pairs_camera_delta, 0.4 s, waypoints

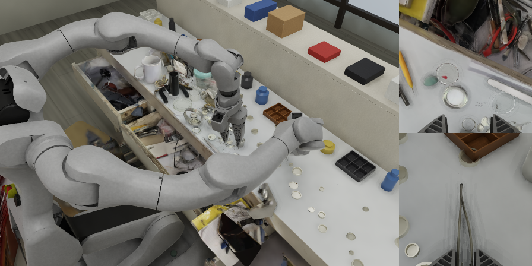R 307 63 1327, 1 18 98, 100 1 -1, 15. L 116 26 1293, 12 64 76, -87 -30 39, 40. Camera 999, 0 -72 -70

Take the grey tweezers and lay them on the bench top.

R: position x=-1 y=+3 z=+4 rotation rx=+0.0 ry=-0.1 rz=+0.1 grip=-15 | L: position x=+11 y=+18 z=-8 rotation rx=+5.4 ry=+5.5 rz=+5.5 grip=+1
